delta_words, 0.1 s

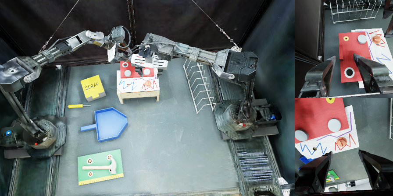R -1 779 475, 2 100 -2, 98 -2 -18, 59. L -95 786 593, 78 63 3, 5 -2 -100, 40. Camera 983, -1 91 42, 100 2 0

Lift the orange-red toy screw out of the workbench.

R left 1 up 3 away 1 tipleft 1 L left 3 up 11 away 4 tipaway 1 ccw 1 tipright 1
